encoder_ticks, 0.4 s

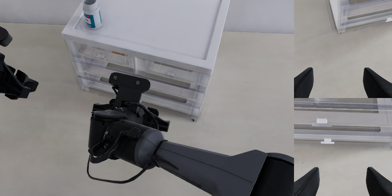R joints 54 120 -91 -44 61 96, 336 31 123, 62 -16 -77, -24 -97 1, 56. L joints 5 82 -63 -25 51 51, 351 277 215, 47 -26 -84, -49 -87 0, 59. Camera 8 -7 706, 53 3 -85, 5 -100 0
2660,3412,1015,1542,2747,3135,56,2110,2984,1336,1759,2632,2625,59

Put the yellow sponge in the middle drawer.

2671,3387,1043,1542,2748,3153,56,2110,2984,1336,1759,2632,2625,60
